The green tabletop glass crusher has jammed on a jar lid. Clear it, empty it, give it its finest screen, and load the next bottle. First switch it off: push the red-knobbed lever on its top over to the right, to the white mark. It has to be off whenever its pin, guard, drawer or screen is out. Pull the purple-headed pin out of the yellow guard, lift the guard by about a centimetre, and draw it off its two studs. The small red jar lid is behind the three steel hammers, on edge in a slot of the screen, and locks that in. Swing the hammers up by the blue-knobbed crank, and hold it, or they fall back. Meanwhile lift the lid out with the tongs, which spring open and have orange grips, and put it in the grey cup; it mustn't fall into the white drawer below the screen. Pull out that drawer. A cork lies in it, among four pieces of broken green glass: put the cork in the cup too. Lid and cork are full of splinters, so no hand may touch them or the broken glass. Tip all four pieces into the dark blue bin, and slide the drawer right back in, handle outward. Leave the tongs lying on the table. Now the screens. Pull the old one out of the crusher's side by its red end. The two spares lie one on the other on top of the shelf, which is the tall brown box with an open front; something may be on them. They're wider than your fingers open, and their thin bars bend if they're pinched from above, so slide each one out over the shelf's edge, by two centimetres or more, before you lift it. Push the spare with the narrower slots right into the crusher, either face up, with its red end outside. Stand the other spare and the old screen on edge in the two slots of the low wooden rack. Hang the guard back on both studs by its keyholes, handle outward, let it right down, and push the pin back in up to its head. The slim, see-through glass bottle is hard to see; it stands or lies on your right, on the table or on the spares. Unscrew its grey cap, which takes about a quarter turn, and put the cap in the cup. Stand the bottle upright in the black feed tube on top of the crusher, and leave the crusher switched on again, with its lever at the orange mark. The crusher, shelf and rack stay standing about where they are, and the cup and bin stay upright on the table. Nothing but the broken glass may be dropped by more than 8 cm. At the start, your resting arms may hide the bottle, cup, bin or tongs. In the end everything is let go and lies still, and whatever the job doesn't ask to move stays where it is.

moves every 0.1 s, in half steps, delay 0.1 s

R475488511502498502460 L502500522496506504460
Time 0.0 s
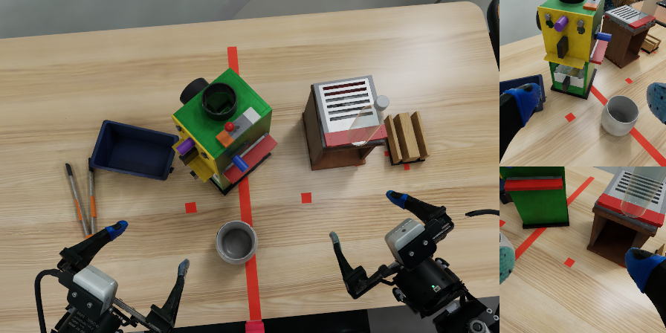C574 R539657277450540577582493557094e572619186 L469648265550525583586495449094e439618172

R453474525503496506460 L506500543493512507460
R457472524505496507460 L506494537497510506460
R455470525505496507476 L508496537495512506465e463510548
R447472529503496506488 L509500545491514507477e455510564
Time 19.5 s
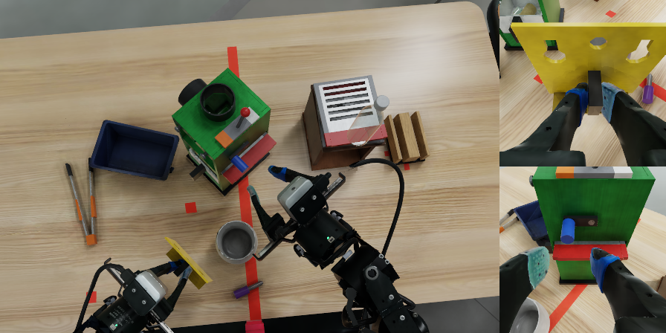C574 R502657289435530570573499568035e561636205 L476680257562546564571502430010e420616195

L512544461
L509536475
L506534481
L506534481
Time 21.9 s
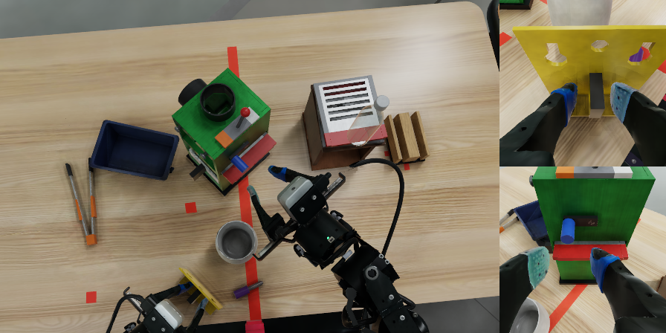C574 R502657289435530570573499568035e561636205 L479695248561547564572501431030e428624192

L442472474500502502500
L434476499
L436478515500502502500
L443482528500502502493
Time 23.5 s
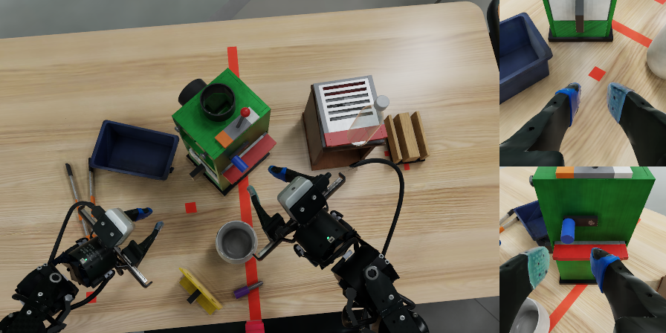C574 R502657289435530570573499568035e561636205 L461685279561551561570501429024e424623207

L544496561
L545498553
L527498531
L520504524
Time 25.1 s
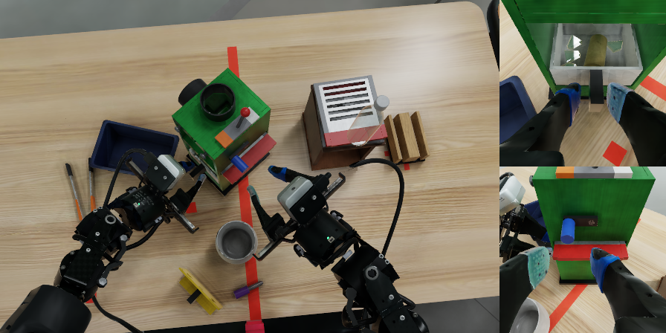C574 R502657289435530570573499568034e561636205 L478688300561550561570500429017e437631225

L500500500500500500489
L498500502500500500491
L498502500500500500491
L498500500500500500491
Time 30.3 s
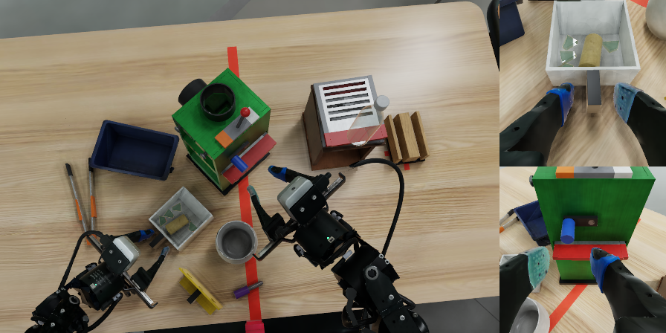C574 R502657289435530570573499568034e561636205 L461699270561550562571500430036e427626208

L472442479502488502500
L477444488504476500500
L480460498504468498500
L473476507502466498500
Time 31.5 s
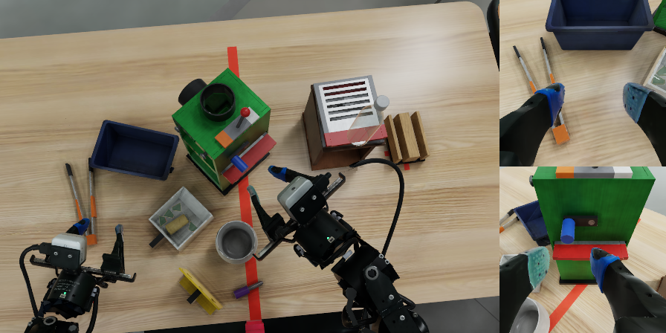C574 R502657289435530570573499568034e561636205 L436688278511544589599501487052e424622198

L464508516502476502500
L470510513502478500500
L473514511502476500500
L475514511502478500500
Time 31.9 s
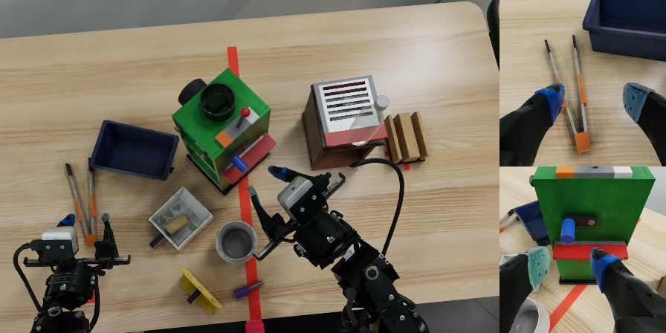C574 R502657289435530570573499568034e561636205 L430690280497542590600501503052e427625199

L479506510502484500500
L483508506502486502500e520516500
L487510505502486502500e524518500
L490514501502484500500
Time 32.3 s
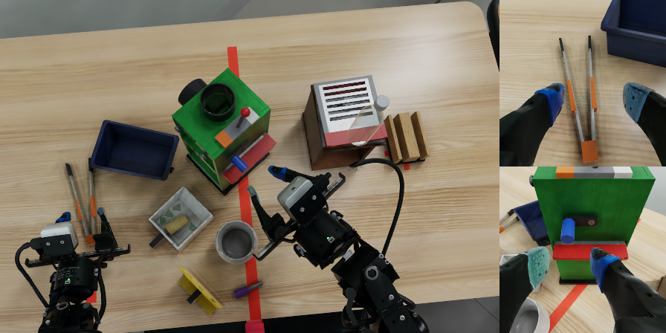C574 R502657289435530570573499568034e561636205 L427692283485541590599501516052e432629200

L486514499500484500500
L488512503502484500500
L490508503502488502500
L494504501
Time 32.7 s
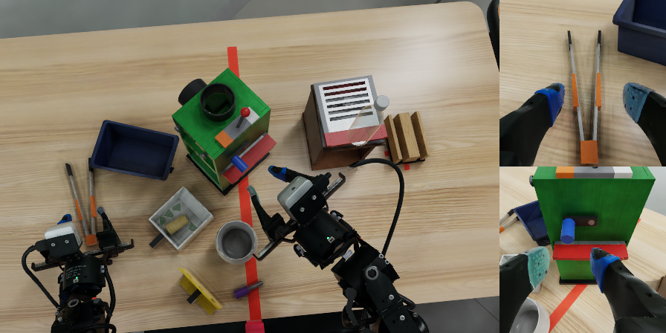C574 R502657289435530570573499568034e561636205 L426695283478540589597500524052e435632201

L492500501
L494498501
L496498500
hold
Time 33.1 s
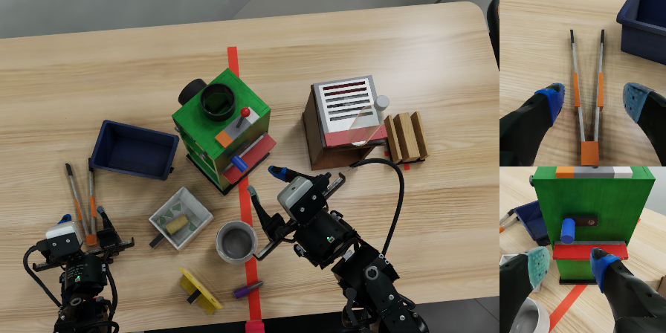C574 R502657289435530570573499568034e561636205 L425695283475540588596501526052e436633202

hold
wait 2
L495510510
L492516519502502498500
L494518523
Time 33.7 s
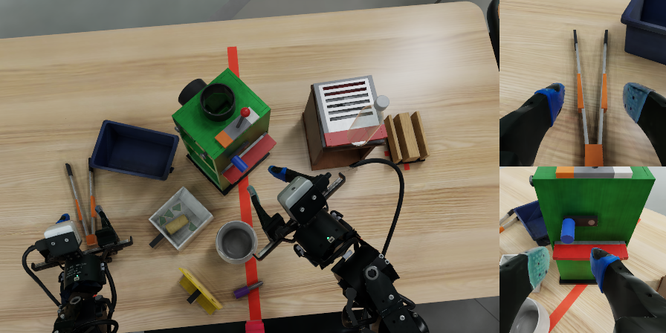C574 R502657289435530570573499568034e561636205 L424696284475539588596501527052e437633203

L496514516
L501514512
L503512512
L501512512
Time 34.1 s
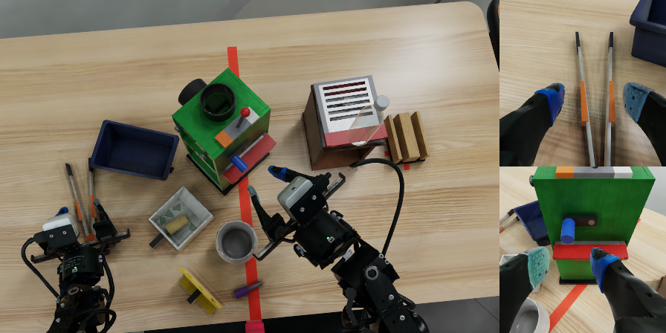C574 R502657289435530570573499568034e561636205 L422699287475539589596500527052e439635208

L501512512
L501512512
L503510510
L503506506500502500474
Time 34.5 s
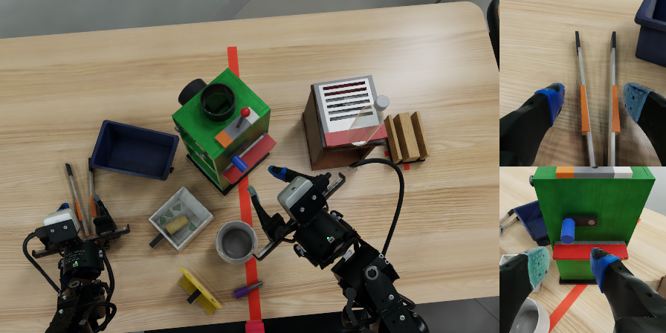C574 R502657289435530570573499568034e561636205 L422700289475539589596500527052e441636212

L506502503500502500474
L506502503500502500485
L506502501
L506502501
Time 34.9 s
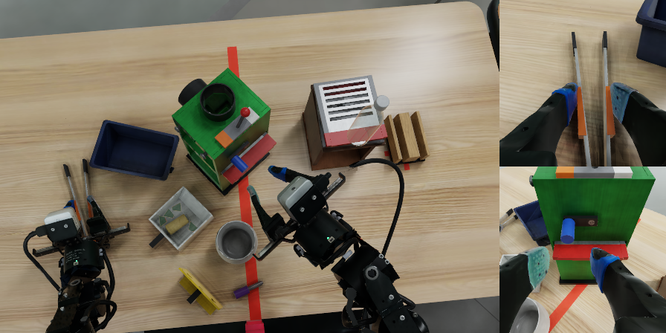C574 R502657289435530570573499568034e561636205 L421701290475538589596500527028e441636213

L504500500
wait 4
R485504512 L501474490
R469510523498498500500 L502444480
R472508521 L500446482
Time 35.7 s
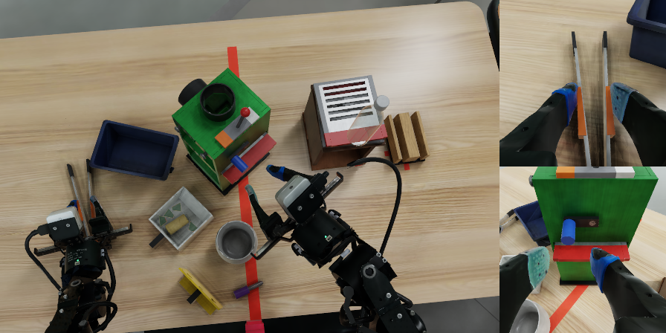C574 R501657290435530570573499568034e560636205 L423700289476540589597500526028e440635211

R478510520 L511442489504506498500
R476512522500498498500 L521434490504514498500
R472512521 L517428490504516500500
R482506514502498498475 L527430495506524501500
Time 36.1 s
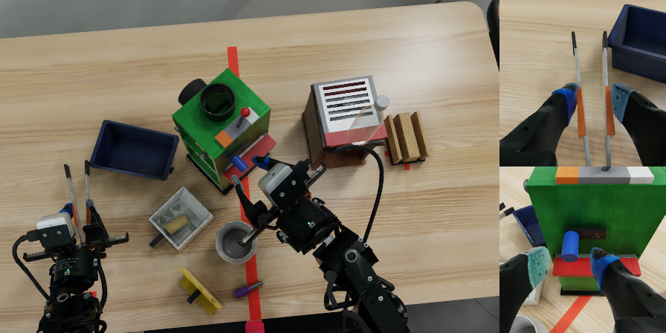C574 R495659294434531569572500569034e556638210 L426688285483540590598500519028e431629200

R493502505500498498475 L538432498506532499500
R498500502500498500485 L528452499504524498500
L532452501506526499500
L542446500506534499500
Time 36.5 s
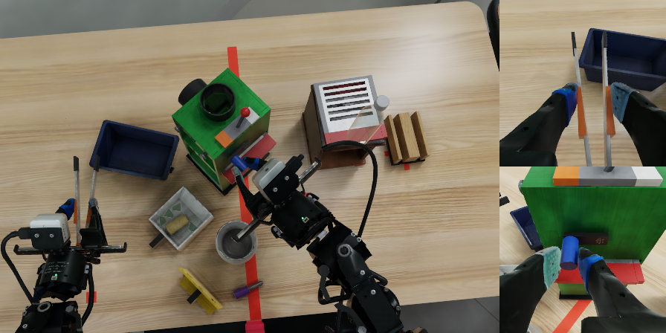C574 R494660296434531569572499569014e555639212 L433677285500538593600499500028e424621197

L524460500504524500500
R498492502500500500506 L528466499504524500500
R500486502 L541464496504532500500
R502482504 L548460499506540501500
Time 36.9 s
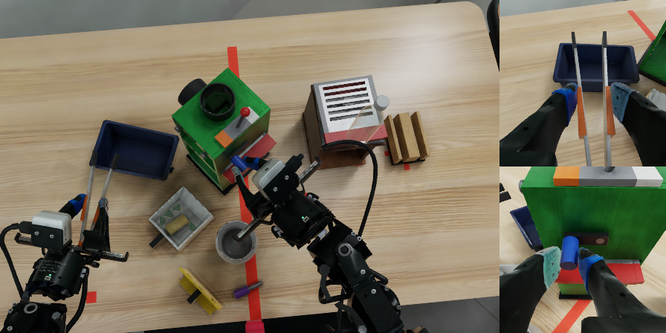C574 R494660296434532568572499570014e555639212 L440670285519536591598499480028e420616197

R504478504 L550466501506540499500
R505476507 L548472503508540499500
R505476509 L546478503508540499500
R507478511 L542490502506538499500
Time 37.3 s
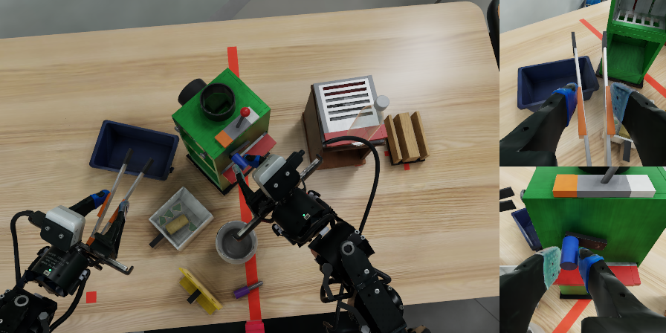C574 R495658296434533568572500570014e555639213 L451664283546533582588499452028e417613199

R511478513 L542494504506538499500
R512478517 L549498515506534497500
R514480518 L550500523506528497500
R512484515 L532496521506514497500
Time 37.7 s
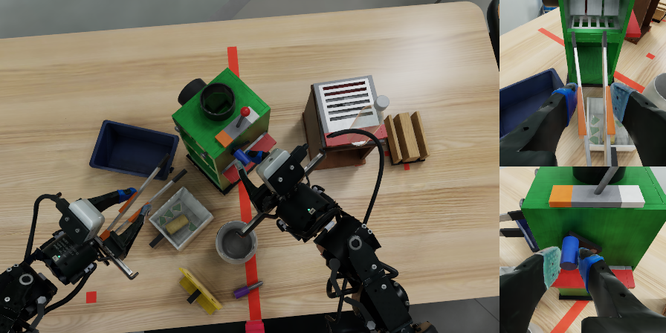C574 R495656297433533566570500571014e556639214 L461665283566532568571500430028e419616204

R512488515 L519494526504504496500
R512490515 L519496528
R512490515 L523494529
R512490515 L518496522
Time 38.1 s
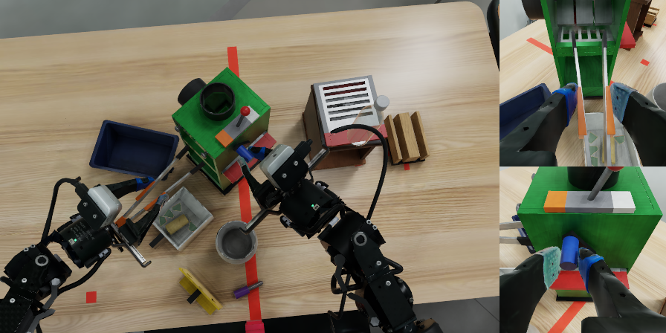C574 R496655298433532566570500571014e556638214 L466665287570530565568500427028e421620208

R511492513 L512496521504498498500
R509494511 L505496515
R513496513 L497494510e493490511
R516496518 L495496508e491488511
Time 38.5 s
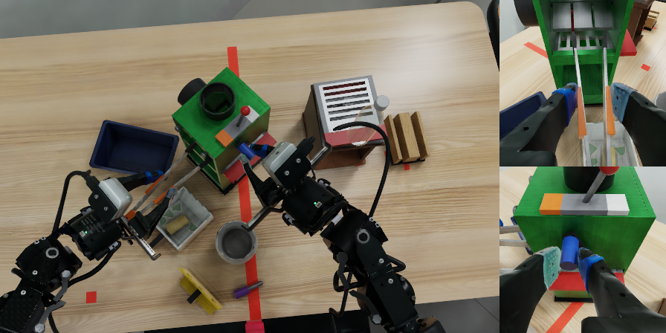C574 R497654299433532567570500571014e557638215 L470665290571529565567500426028e423622210

R514498516 L493494507
R513502513 L495494508
R513506511 L493494507
R513506511 L496496504
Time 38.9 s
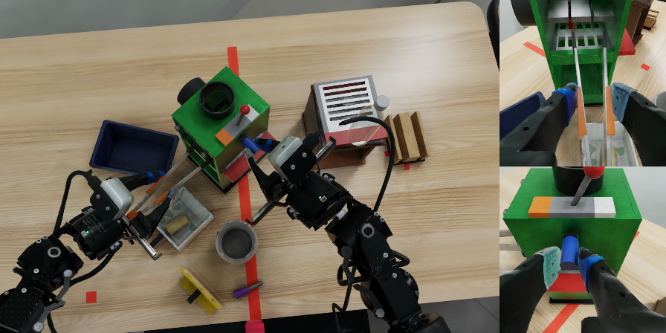C574 R499653301433531567571499571014e557638216 L470665290571529564567500426028e422621211

R509506507 L496496504
R506506503 L498498502
R504504502
R504506500
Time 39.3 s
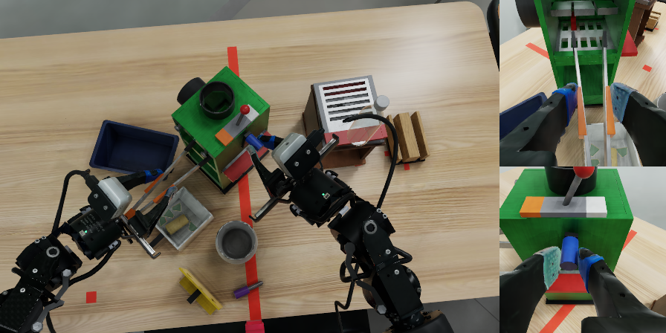C574 R500653302433530568571499571014e557638217 L469665290570529565568501427028e422621211

R504504500
R502504500
R502504500
R502504500
R502504500
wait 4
L510498517496494504500
L521498532489488509500
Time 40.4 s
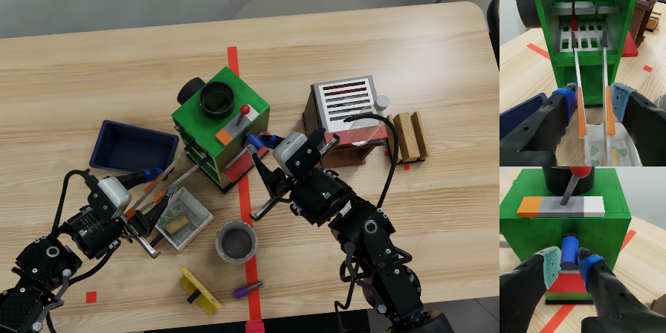C574 R500654302433530568571500570014e557638217 L469665291569530566569501428028e422621212

L534492540487488509500
L538486542489488507500
L532488538493490505500
L533490532496496504500
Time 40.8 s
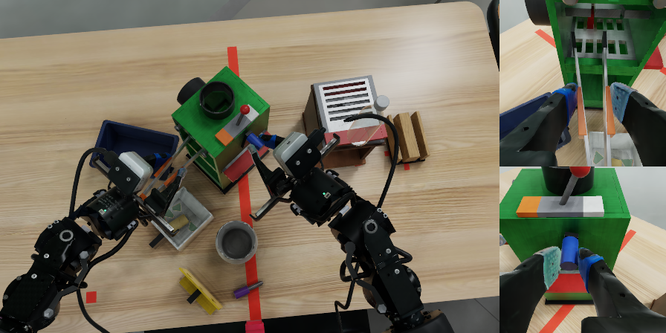C574 R500654302433530568571500570014e557638217 L473666298560541569576500435028e424623215

L520494516
L519496514498500502500
L517502514
L521498514498500500500
